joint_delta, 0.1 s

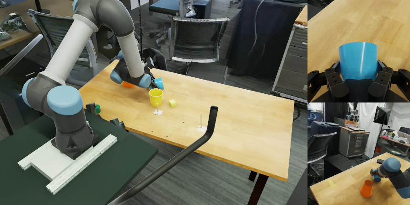R joints -177 -37 109 -190 -118 41, 650 53 33, 44 -44 -78, -71 -71 0, 67. Camera -427 -711 909, 64 47 -61, 59 -81 0

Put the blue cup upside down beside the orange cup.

R500491503519507504460
